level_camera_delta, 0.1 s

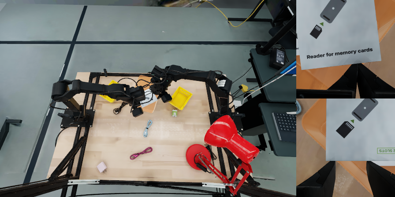R 56 822 407, -33 93 -17, -44 0 90, 32. L -63 827 344, 36 93 12, 31 0 -95, 0. Camera 928, 0 91 42, 100 0 0

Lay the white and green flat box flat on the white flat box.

R494498506500505501499 L501495516501502499500
